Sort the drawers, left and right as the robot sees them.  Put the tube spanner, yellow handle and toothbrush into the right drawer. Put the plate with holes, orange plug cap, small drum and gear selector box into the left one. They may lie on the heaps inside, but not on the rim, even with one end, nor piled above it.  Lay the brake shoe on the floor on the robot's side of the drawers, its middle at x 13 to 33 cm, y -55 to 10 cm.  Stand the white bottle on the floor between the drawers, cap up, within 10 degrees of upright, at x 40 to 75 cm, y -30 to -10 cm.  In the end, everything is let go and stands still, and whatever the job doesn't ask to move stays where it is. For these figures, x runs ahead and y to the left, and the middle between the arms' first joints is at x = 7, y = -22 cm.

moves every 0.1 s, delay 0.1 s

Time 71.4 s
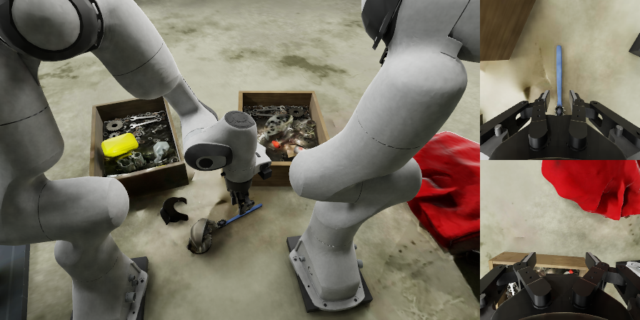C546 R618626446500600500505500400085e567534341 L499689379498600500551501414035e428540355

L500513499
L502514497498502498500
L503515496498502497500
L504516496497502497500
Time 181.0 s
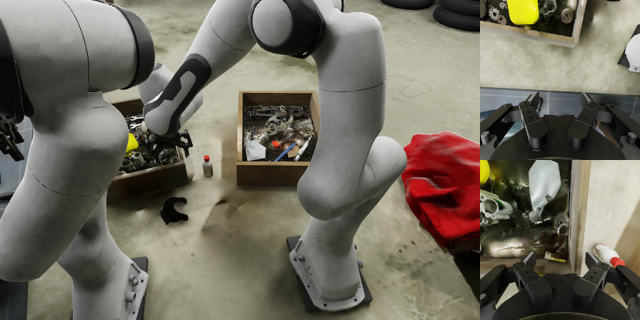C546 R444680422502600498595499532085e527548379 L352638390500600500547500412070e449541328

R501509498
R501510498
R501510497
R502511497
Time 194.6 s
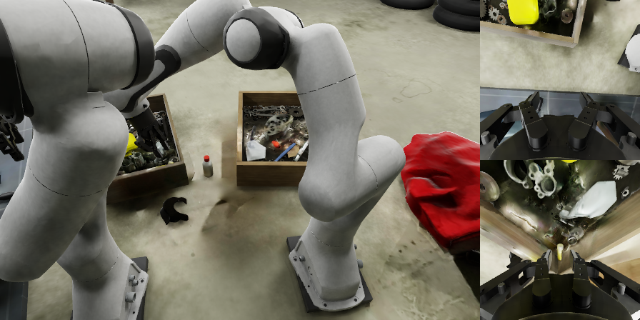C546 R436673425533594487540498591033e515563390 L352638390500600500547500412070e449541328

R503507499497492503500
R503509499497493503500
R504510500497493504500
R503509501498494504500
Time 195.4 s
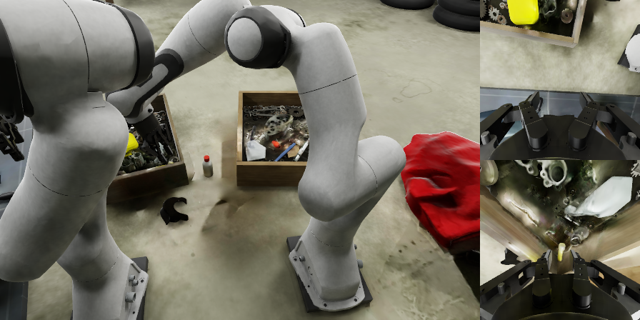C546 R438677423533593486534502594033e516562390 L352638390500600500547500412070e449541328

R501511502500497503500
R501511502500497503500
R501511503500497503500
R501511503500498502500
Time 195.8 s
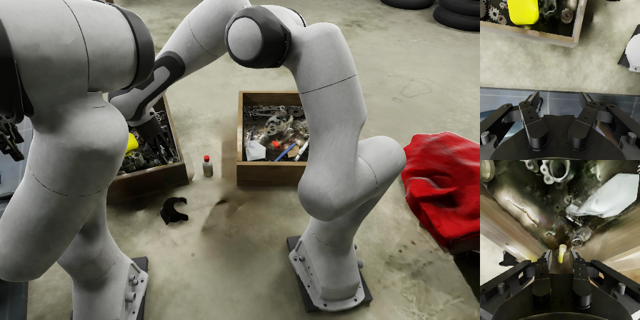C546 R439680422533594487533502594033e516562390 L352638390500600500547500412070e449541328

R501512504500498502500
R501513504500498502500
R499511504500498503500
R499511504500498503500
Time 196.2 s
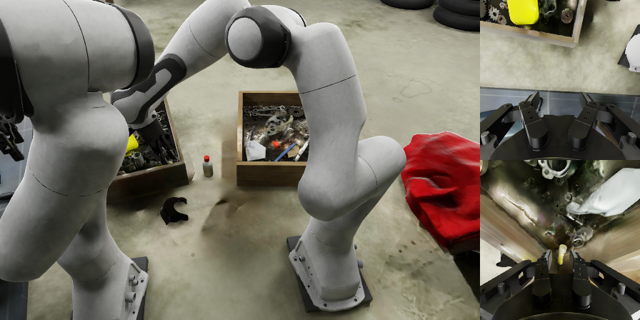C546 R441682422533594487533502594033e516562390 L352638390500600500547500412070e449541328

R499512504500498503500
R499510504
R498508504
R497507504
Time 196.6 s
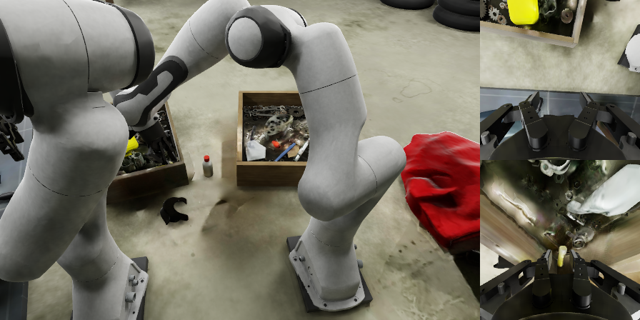C546 R441683422532594487532502595033e516562390 L352638390500600500547500412070e449541328

R496505505
R496505505
R496505504
R497504502
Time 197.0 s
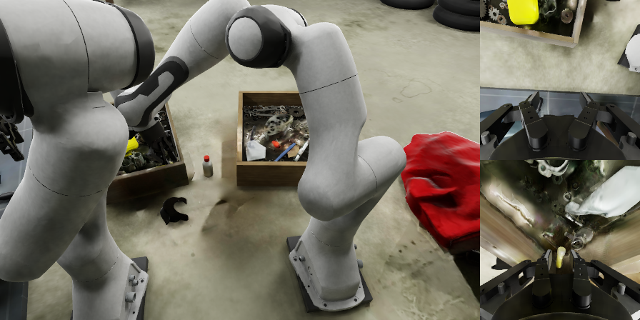C546 R441684423531594488532501595033e517562391 L352638390500600500547500412070e449541328

R497504500
R497503498
R497503498
R498502499
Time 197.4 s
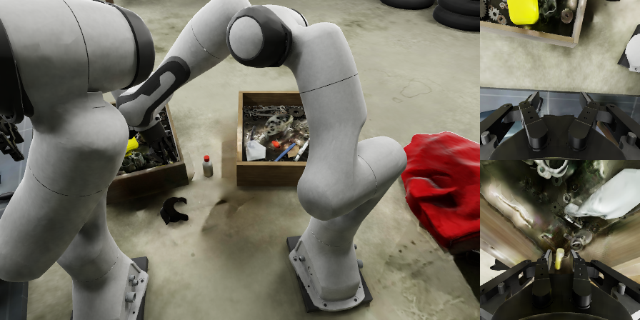C546 R441684423531594487531503595033e517563391 L352638390500600500547500412070e449541328

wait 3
R499499501
R499498501
R499498501499500499467
R499498501499500499467
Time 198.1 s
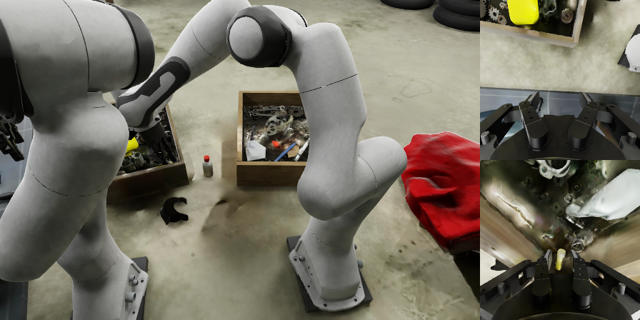C546 R441684423531594487531503595031e517563392 L352638390500600500547500412070e449541328

R499498501500501499469
R500499503500501499484
R501499503500501499487
R501499503500501499487
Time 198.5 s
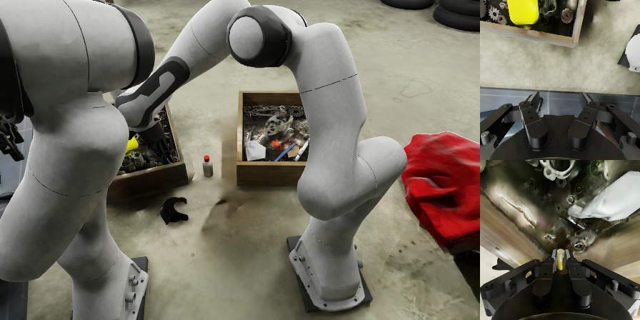C546 R440684422530594487530503595013e517563392 L352638390500600500547500412070e449541328

R501499503500501499487
R501499503
R501499502
R502499501
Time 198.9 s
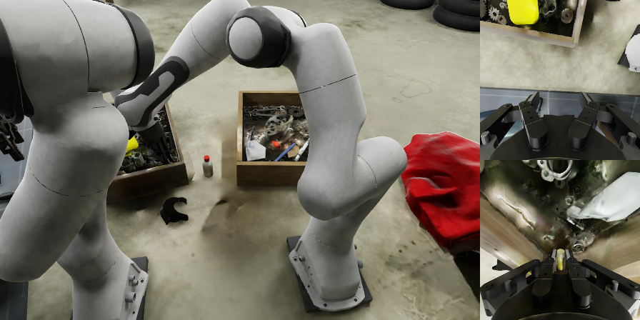C546 R440684423531594487531503595013e517563392 L352638390500600500547500412070e449541328

R502499500
R502499500
R502499500
R502499500
R502499500
R502499500
R502499500
R502499500
R502499500
R500494501
R498488501
R495482502
R493477502
R493464502500501500490
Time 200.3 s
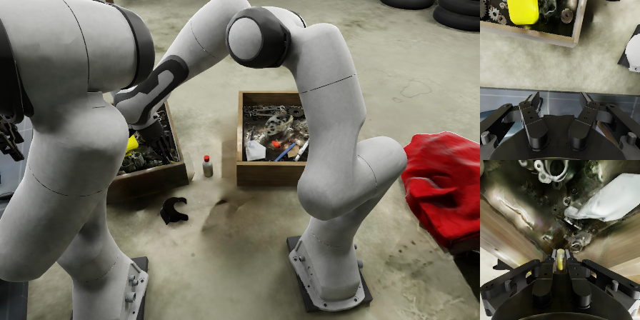C546 R439682424531594487532503595013e517563392 L352638390500600500547500412070e449541328

R493453502500502501490
R512448500500504501490
R531447499499506502490
R547459496499506501490
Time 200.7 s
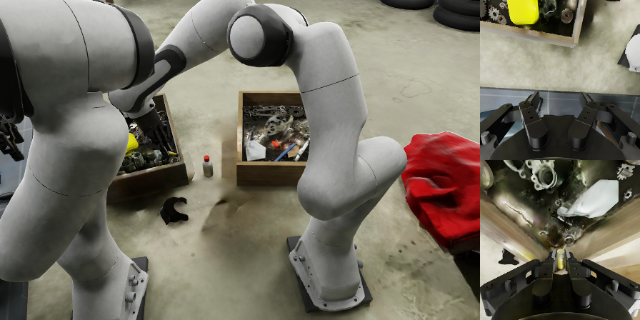C546 R440671428531594487536501593013e519560390 L352638390500600500547500412070e449541328

R558473494499505501490
R559487490498503502490
R556496485498502503490
R552500484499502504490
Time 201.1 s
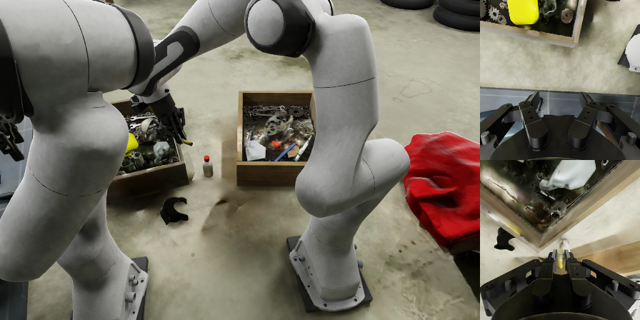C546 R456664431533593484541501591013e528552385 L352638390500600500547500412070e449541328

R550500484499502504490
R550499485500502504490
R550497487500502504490
R549497488501502504490
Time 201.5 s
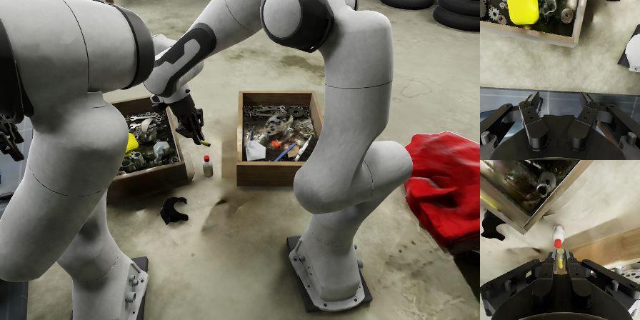C546 R471665430532593482545502589013e534546380 L352638390500600500547500412070e449541328

R549497488501502504490
R550498488501502504490
R549498488501503504490
R549499489501503504490
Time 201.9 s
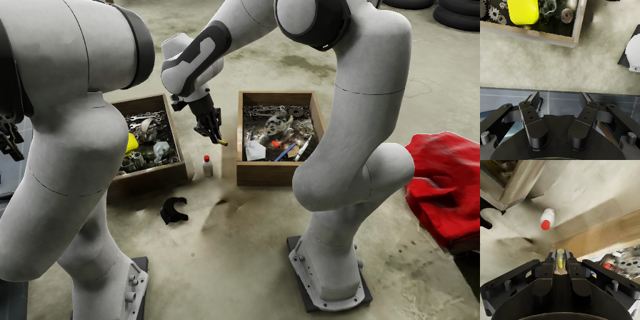C546 R486665430532593481548502588013e540541373 L352638390500600500547500412070e449541328

R549499490501503504490
R548499490501502504490
R548500490501502504490
R548500490502502504490
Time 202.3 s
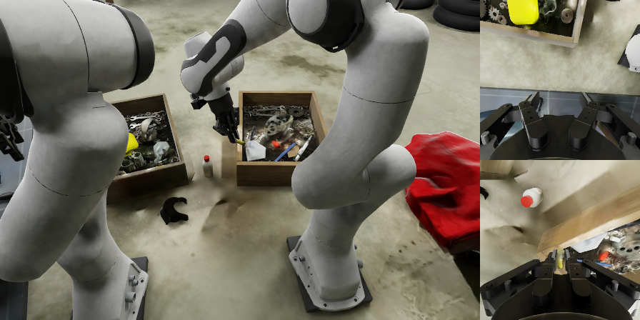C546 R501664431531593479551502586013e544538367 L352638390500600500547500412070e449541328

R547500490502502504490
R547500489502503504490
R547500490502503504490
R546500490502503504490
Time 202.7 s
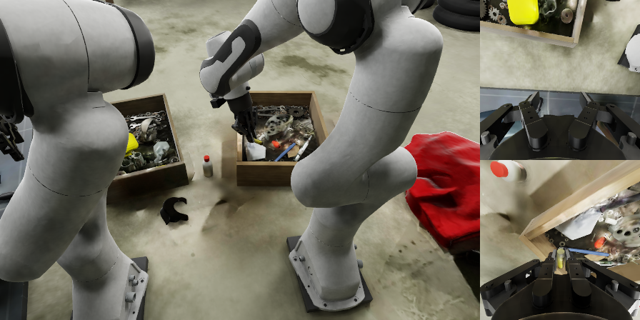C546 R515664431530593478554502584013e548536362 L352638390500600500547500412070e449541328

R546501491502502504490
R546501491502502504490
R545501492503502504490
R546501492503502504490
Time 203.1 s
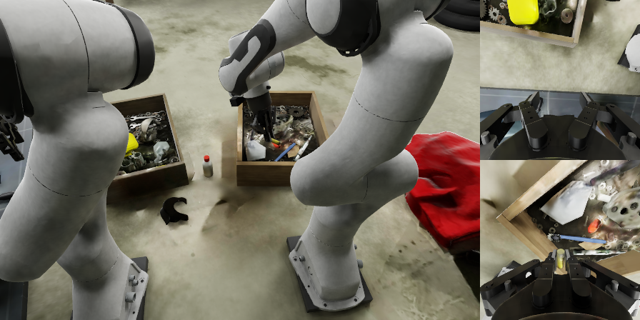C546 R530664431528593476557504582013e551535357 L352638390500600500547500412070e449541328

R547501493503502503490
R547501493503501502490
R548505494503501501490
R548508495504501501490
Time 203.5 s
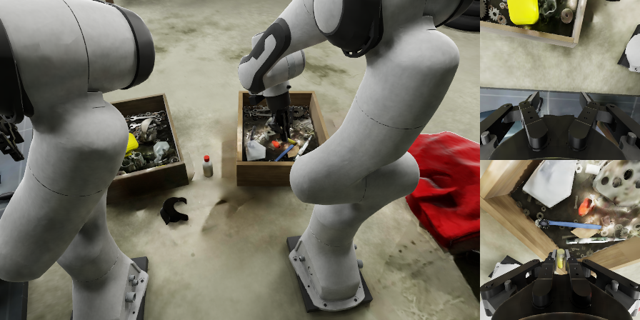C546 R544664431525593474561505579013e553534354 L352638390500600500547500412070e449541328

R547511495504501500490
R543520494504501500490
R538528493503501500490
R531533493503501500490
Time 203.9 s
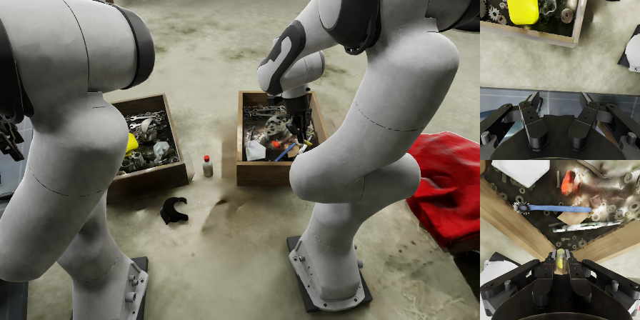C546 R558667431524594475565504576013e555534354 L352638390500600500547500412070e449541328

R520529494
R510531495
R504531497501499501490
R501531497
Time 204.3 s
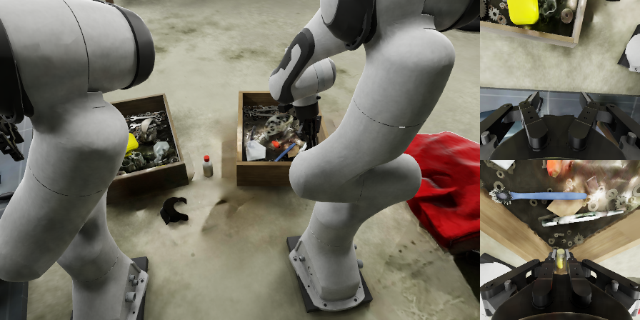C546 R563674429524594475566503575013e557535357 L352638390500600500547500412070e449541328

R501529497
R500523497
R500520497
R499517497
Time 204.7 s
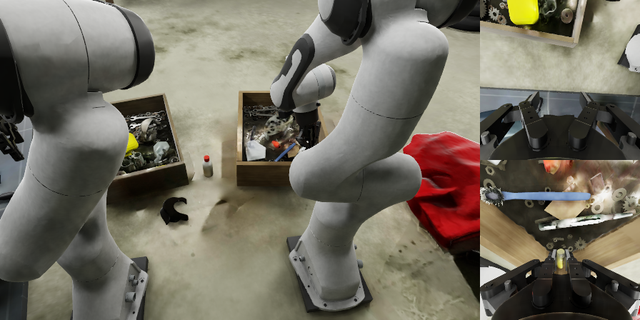C546 R564679429523594474566504575013e557535362 L352638390500600500547500412070e449541328

R499517498
R499518497
R499519497
R499518496
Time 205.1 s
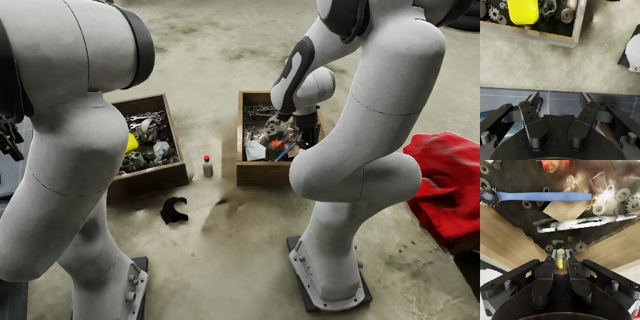C546 R564682429523594474566504575013e557536365 L352638390500600500547500412070e449541328

R498515496
R498512497
R498510497
R498508498
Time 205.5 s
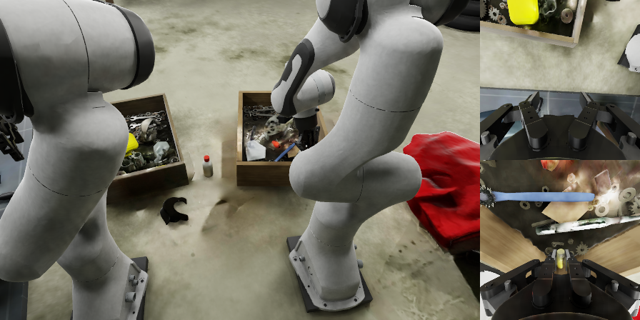C546 R564684429523594475566504575013e558537367 L352638390500600500547500412070e449541328

R498507497
R498505497
R498503498
hold
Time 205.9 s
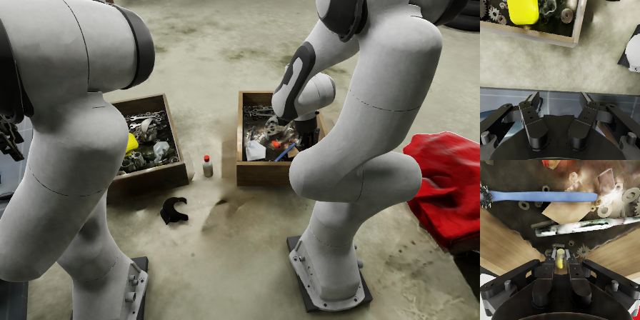C546 R564686428523594476566503575013e558537367 L352638390500600500547500412070e449541328

hold
hold
hold
hold
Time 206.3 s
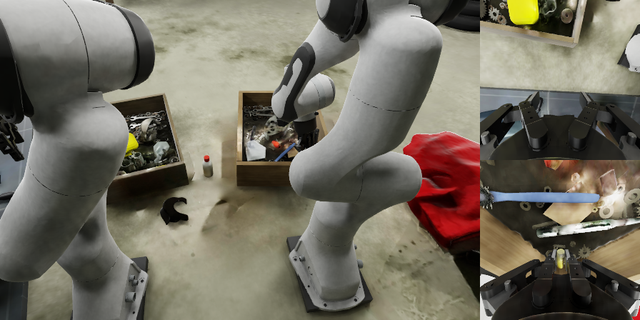C546 R563686428523594476566503575013e558537367 L352638390500600500547500412070e449541328

R500499501500501500518
R500499501500501500518
R500499501500501500518
R500499501500500500510
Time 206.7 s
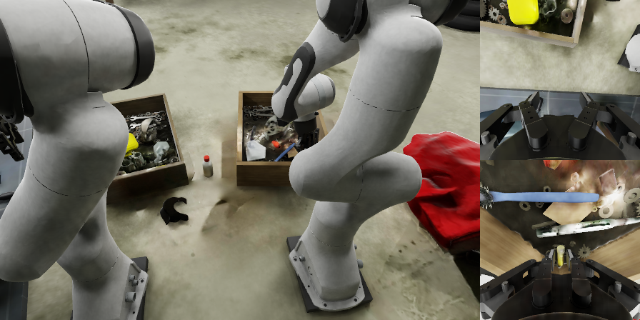C546 R564686428523594476566503575031e558537367 L352638390500600500547500412070e449541328

hold
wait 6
R498490504500502500500
R495481508501503500500
R493477516502507500540
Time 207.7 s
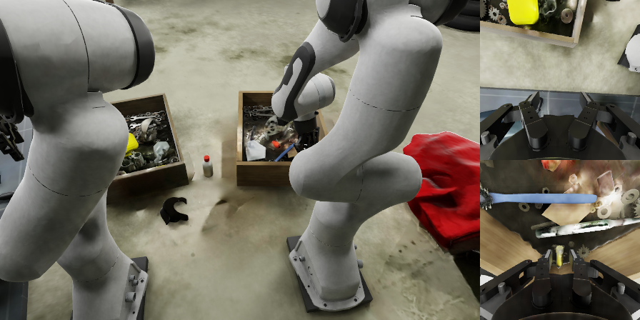C546 R564685430523594477566502575031e558537367 L352638390500600500547500412070e449541328

R490476523503511500540
R489478523505517501540
R489482521506521501540
R489486520506524502529
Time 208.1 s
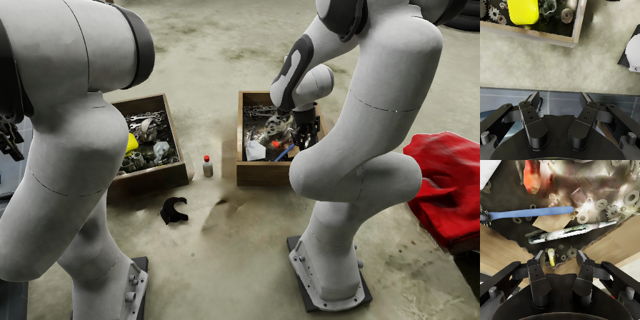C546 R563680438521595479575497566067e557537367 L352638390500600500547500412070e449541328

R490488520506526502518
R490490523507526503507
R491491527507527503500
R491492531507527503500
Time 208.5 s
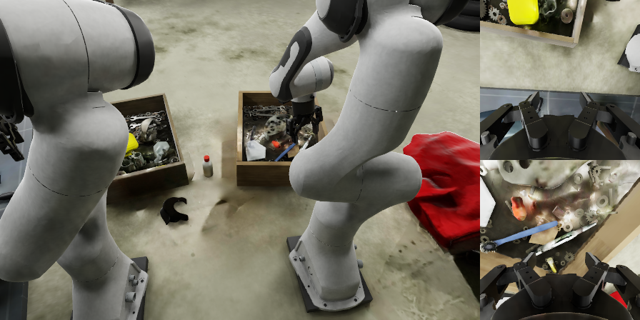C546 R561676445517597483589493545085e558537367 L352638390500600500547500412070e449541328

R491493535507527503500
R490495537507527503500
R490497538507527504500
R489498539508527504500
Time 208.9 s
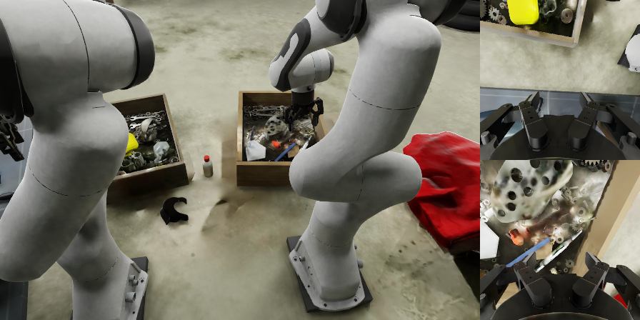C546 R559672455513599488598490519085e558537369 L352638390500600500547500412070e449541328

R489498540508527504500
R489498540508527504500
R489497540508527504500
R488496540508526504500
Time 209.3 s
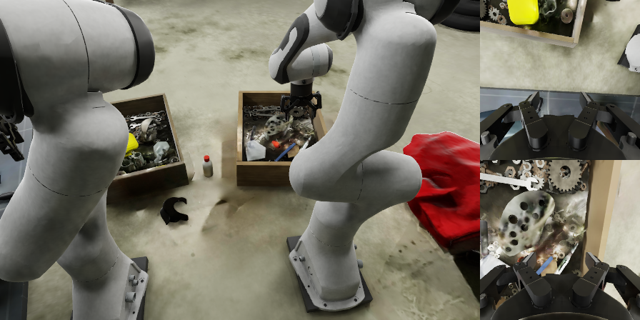C546 R558670467509599495599490492085e558539373 L352638390500600500547500412070e449541328

R488496539508526504500
R487496537508526504500
R487497536508526504500
R487498533508526503500
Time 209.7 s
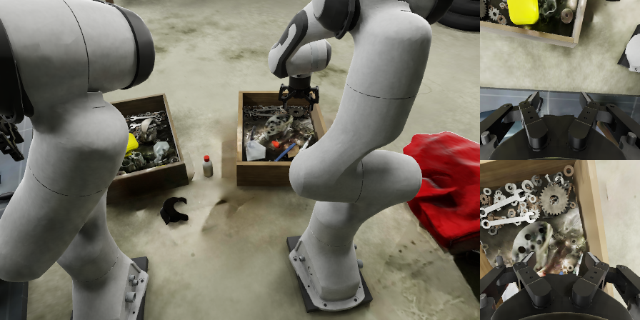C546 R557668477508600502594493466085e558540377 L352638390500600500547500412070e449541328

R488498531508526503500
R489499528507525503500
R490499526507523503500
R492500518505516502500
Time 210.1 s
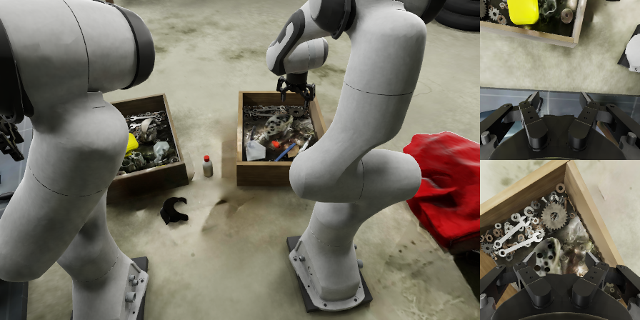C546 R555666485507599509582499443085e558542380 L352638390500600500547500412070e449541328

R494504515503510501500
R495507513502506501500
R495508513502504500500
R495509513501503500500
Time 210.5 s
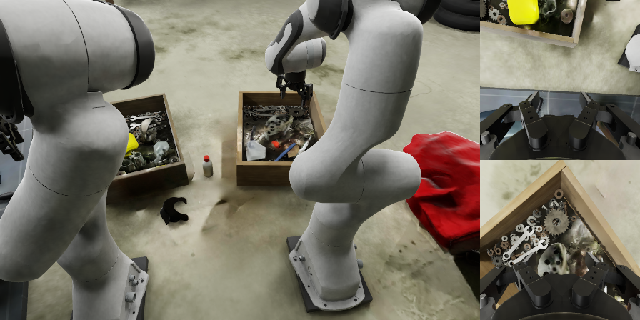C546 R555667488507599511577501436085e558543382 L352638390500600500547500412070e449541328

R495509513501503500500
R495508513501503500500
R495507513501503500500
R496505511
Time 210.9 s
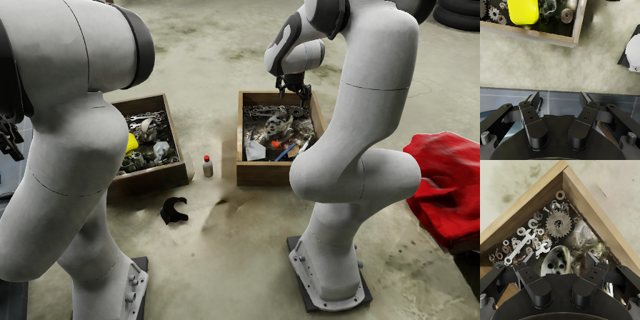C546 R554669491507599511575502434085e557544385 L352638390500600500547500412070e449541328

R496504508
R496502506
R497501505
R497501504
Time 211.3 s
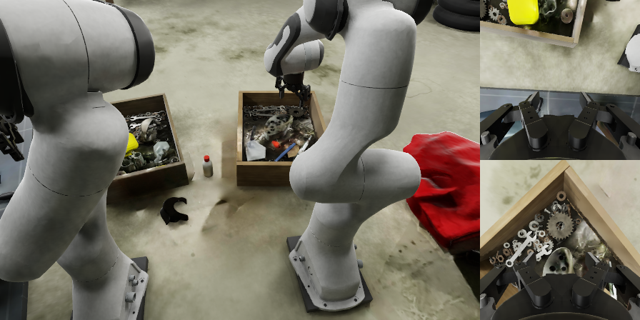C546 R554670492507599511574502433085e557545386 L352638390500600500547500412070e449541328

R497501504
R497501503
R497501503
R498501502
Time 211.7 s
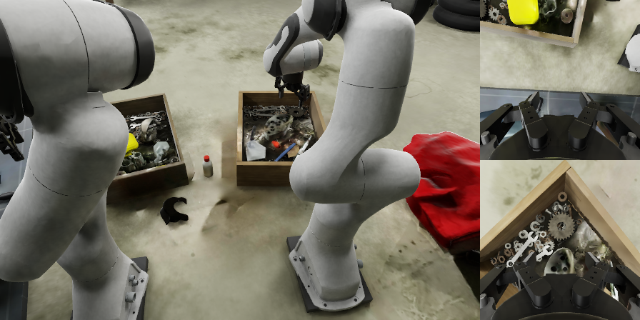C546 R553670493507599511574502433085e557545387 L352638390500600500547500412070e449541328

hold
hold
hold
hold
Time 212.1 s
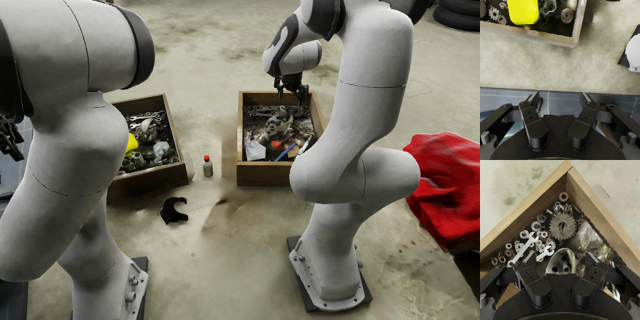C546 R553670493507599511574502433085e556546387 L352638390500600500547500412070e449541328

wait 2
R500502499
R501505498
R501508498
R501511498500501500500
R502512497
R502513497500502500500
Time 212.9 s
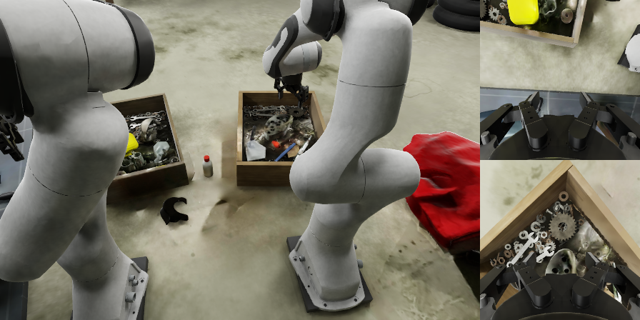C546 R553672493507599511574502432085e556546388 L352638390500600500547500412070e449541328

R502512496
R502511496
R501511496
R501511496
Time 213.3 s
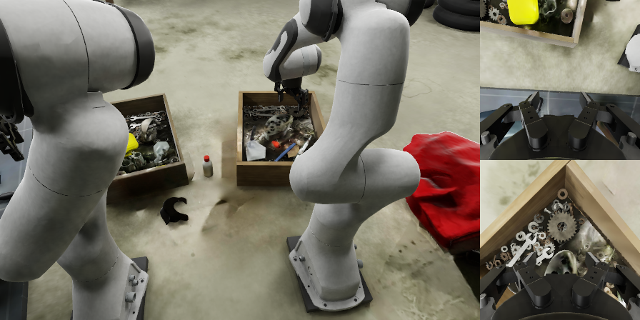C546 R553676493507599511573502431085e556548390 L352638390500600500547500412070e449541328

R501511496
R501511496
R501511496
R501511496
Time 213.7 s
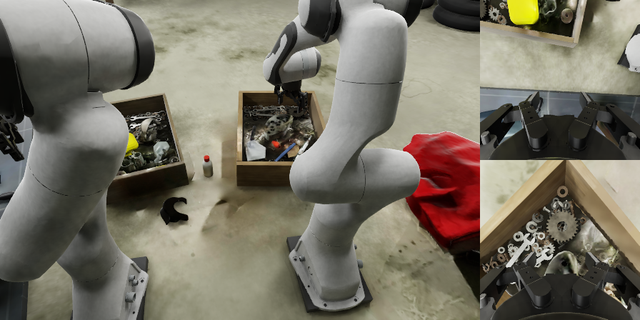C546 R553679493507599511573503431085e556549392 L352638390500600500547500412070e449541328

R501510496
R501510496
R501510496
R501510496
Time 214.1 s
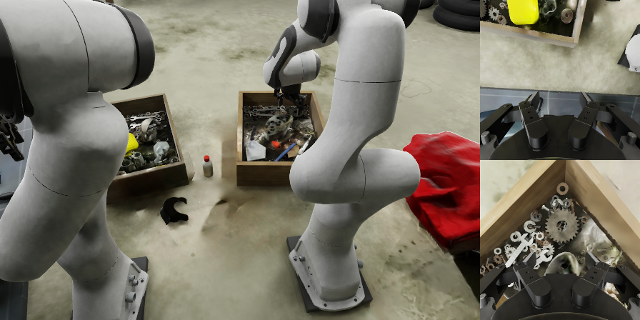C546 R553681493507599511572503431085e556550393 L352638390500600500547500412070e449541328

R501511496
R501511496
R501511496
R501511496
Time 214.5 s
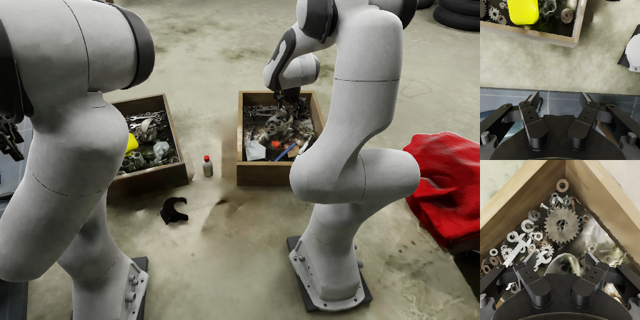C546 R553684493507599511573503431085e556551395 L352638390500600500547500412070e449541328

R501508496
R499507495
R498506493
R498505493
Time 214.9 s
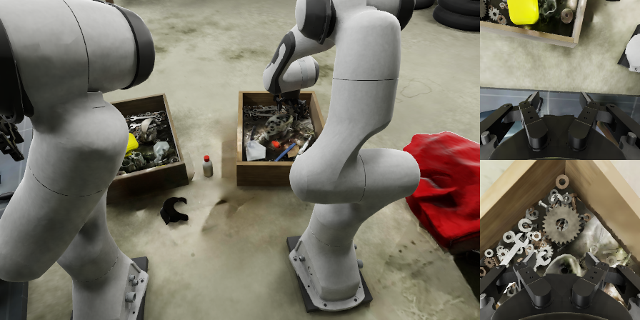C546 R553687493507599511572503431085e556552396 L352638390500600500547500412070e449541328

R497505491
R496504489
R496504488
R495503487
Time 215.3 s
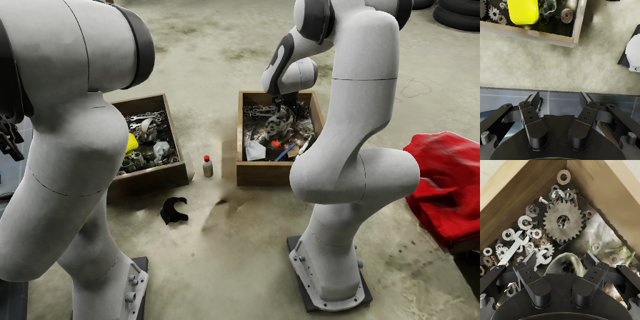C546 R551688492507599511572503431085e555552397 L352638390500600500547500412070e449541328

R495502486
R495501485
R496501485
R498499487
